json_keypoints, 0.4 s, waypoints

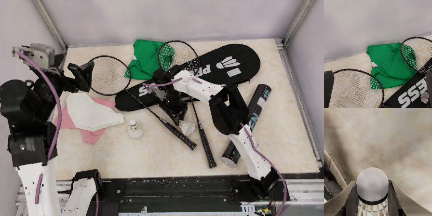R 288 -13 32, -15 4 -99, 69 -72 -13, 24. L 256 271 471, 96 -29 8, -28 -96 -3, 86. Camera -158 20 953, 48 3 -88, 0 -100 -4
{"right": {"points": [306.3, -17.4, 150.1, 272.8, 2.5, 34.5, 302.7, -28.6, 28.7]}, "left": {"points": [141.6, 305.3, 461.9, 241.2, 220.3, 469.1, 271.3, 321.6, 472.7]}}

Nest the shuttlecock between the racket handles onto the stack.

{"right": {"points": [320.8, -26.1, 187.7, 291.7, -3.8, 71.8, 318.1, -31.0, 66.3]}, "left": {"points": [141.6, 305.3, 461.9, 241.1, 220.0, 469.3, 271.3, 322.1, 473.0]}}
